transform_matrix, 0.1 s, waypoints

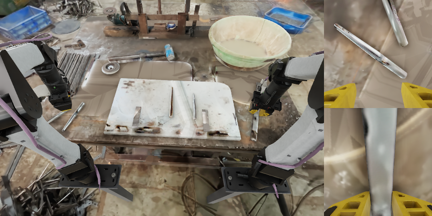R 271 -373 14, 0 0 -100, -36 -93 0, 22. L 257 425 96, -1 15 -99, 92 40 5, 47. Camera -124 8 607, 57 4 -82, 3 -100 -3
right matrix: 0.933 -0.360 -0.002 0.271 -0.360 -0.933 0.003 -0.373 -0.003 -0.002 -1.000 0.014; gripper: 0.022
left matrix: -0.401 0.916 -0.011 0.257 0.906 0.399 0.145 0.425 0.137 0.048 -0.989 0.096; gripper: 0.047

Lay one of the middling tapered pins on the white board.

right matrix: 0.933 -0.360 -0.004 0.271 -0.360 -0.933 0.002 -0.373 -0.005 0.000 -1.000 0.015; gripper: 0.000
left matrix: -0.650 0.753 -0.107 0.247 0.741 0.658 0.133 0.493 0.170 0.007 -0.985 0.086
